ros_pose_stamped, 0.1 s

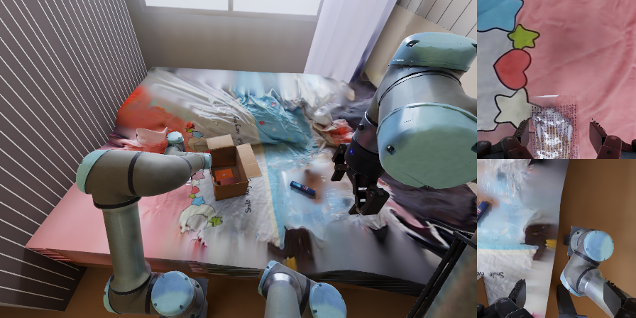R 171 -189 593, -4 -7 -100, -99 -14 5, 87. L 585 380 26, -3 0 -100, -15 99 1, 71. Camera -87 53 987, 66 2 -75, 7 -100 3
right_pose: {position: {x: 0.1709, y: -0.1886, z: 0.5931}, orientation: {x: 0.755, y: -0.655, z: 0.010, w: 0.039}}
right_gripper: {position: 0.0874}
left_pose: {position: {x: 0.5854, y: 0.3804, z: 0.0265}, orientation: {x: 0.073, y: -0.997, z: -0.003, w: 0.015}}
left_gripper: {position: 0.0714}

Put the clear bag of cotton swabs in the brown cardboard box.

right_pose: {position: {x: 0.1709, y: -0.1886, z: 0.5932}, orientation: {x: 0.755, y: -0.655, z: 0.010, w: 0.039}}
right_gripper: {position: 0.0876}
left_pose: {position: {x: 0.5865, y: 0.3785, z: 0.0246}, orientation: {x: 0.083, y: -0.996, z: -0.003, w: 0.015}}
left_gripper: {position: 0.0718}
